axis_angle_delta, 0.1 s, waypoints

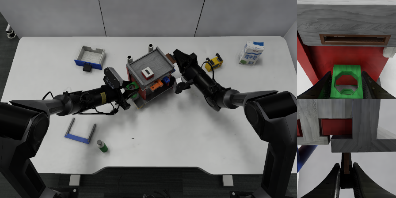R 492 -77 148, 79 61 0, -1 0 100, 14. L 383 83 94, 50 -71 -50, -81 -58 1, 32. Camera -14 16 840, 43 1 -90, 2 -100 0

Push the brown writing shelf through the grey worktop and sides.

right position: -0.6 1.0 0.0; rotation: 0.32 0.13 -0.94 1.1; gripper: 0.0
left position: 0.0 0.0 0.0; rotation: -0.39 -0.88 -0.28 0.5; gripper: 0.0
